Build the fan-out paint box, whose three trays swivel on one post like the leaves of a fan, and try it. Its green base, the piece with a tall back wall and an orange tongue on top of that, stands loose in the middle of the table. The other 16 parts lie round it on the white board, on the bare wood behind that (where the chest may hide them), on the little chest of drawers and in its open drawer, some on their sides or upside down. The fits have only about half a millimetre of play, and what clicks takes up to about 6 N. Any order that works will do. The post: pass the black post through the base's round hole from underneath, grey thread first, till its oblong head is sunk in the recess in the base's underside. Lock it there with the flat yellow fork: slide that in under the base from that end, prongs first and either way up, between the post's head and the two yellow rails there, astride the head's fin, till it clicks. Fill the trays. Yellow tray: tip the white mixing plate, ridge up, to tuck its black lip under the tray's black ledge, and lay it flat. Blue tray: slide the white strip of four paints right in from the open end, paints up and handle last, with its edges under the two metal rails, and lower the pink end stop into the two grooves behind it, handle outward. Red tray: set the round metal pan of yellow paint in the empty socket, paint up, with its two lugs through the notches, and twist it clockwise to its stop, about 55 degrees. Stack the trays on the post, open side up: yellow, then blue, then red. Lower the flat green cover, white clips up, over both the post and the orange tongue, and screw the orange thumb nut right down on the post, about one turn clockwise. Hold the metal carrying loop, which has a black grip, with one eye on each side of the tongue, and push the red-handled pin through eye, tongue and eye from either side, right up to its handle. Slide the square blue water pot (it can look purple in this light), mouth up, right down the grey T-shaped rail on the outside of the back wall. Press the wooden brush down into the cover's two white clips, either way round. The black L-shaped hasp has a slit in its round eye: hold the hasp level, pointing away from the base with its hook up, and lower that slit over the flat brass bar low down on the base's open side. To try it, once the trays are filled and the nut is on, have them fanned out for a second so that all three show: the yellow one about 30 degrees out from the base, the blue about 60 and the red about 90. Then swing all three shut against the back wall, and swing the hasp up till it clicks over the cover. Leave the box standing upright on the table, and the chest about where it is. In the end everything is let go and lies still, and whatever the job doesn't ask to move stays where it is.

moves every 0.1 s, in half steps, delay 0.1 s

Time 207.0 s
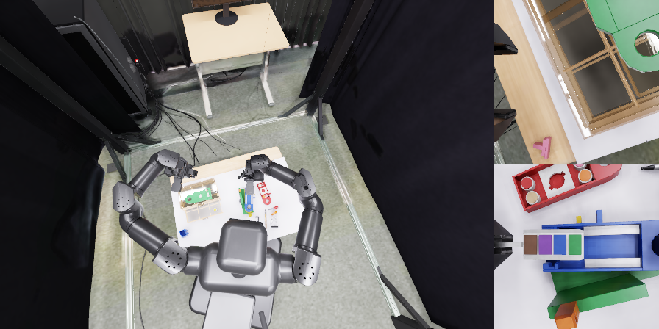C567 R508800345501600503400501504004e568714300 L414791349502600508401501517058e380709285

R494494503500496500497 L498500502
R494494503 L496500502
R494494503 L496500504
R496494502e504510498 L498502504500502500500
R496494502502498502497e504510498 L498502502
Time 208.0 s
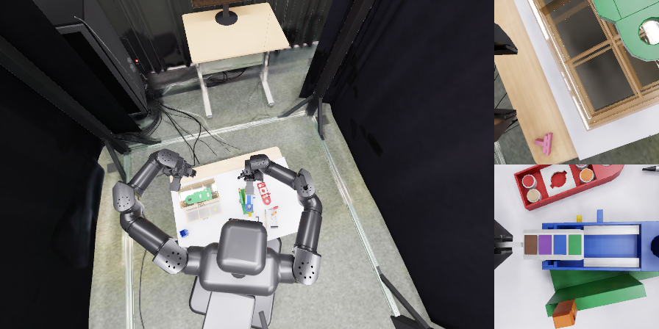C567 R507800345501600503400501501004e568715300 L412792350502600509402501518058e381709285

R500496502
R500496504
R500496504
R498496504
R498496504
R498496504
R498496502
R498496502
R498496502
R500496504
R500496504
R500496502
R500496502
R500496502 L491504505
R500496504 L481510510502502500500
R500496504 L475512512
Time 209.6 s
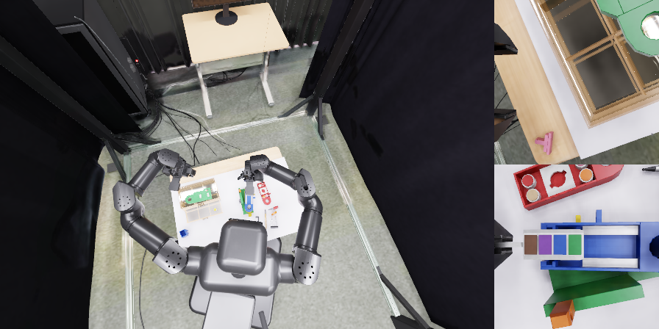C567 R507800345501600503400501501004e568715300 L411793351502600509402501519058e381710286

R500496502 L477512510
R498496502 L477514512
R500496502 L477514512500502500500
R500496504 L477512512
R500496504 L481510510
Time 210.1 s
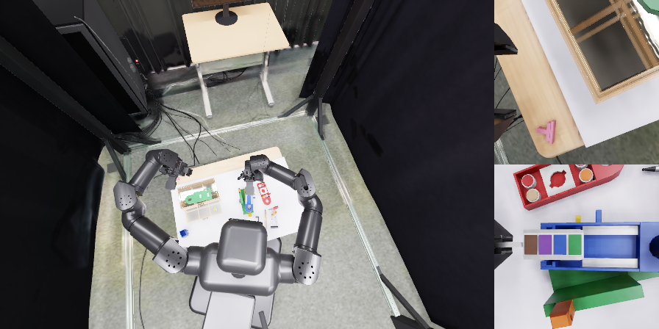C567 R507800345501600503400501500004e568715300 L405797354503600509402501520058e382710287

R500496504 L479512510
R498496502 L477512512
R498496502 L477512512502502500500
R498496502 L477514512
R500496502 L475516510
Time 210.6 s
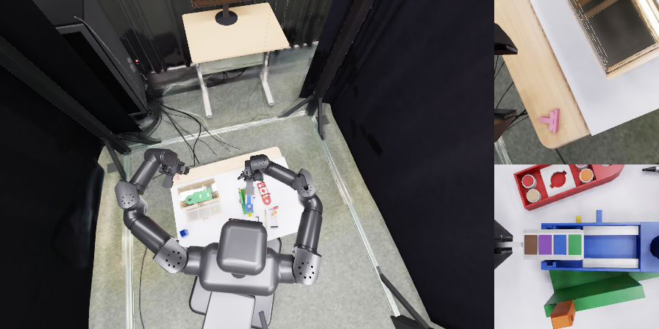C567 R507800345501600503400501501004e568715300 L399800357503599510402501521058e384711288

R500496502 L475514512
L477514512
L479512510
L479512508502502500500
L481512508e505492507
